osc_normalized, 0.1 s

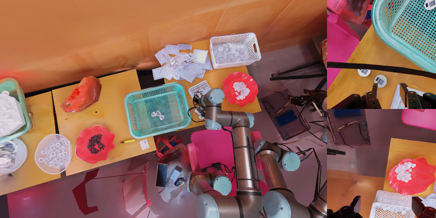R 369 -267 311, 47 1 -88, -3 100 0, 87. L 486 182 110, 3 5 -100, 87 49 5, 42. Camera 369 457 1249, 15 -5 -99, -31 -95 0

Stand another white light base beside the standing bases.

[0.000, 0.000, 0.000, 0.000, 0.000, 0.000, -1.00, 0.015, 0.157, 0.008, 0.013, -0.031, 0.243, 0.04]
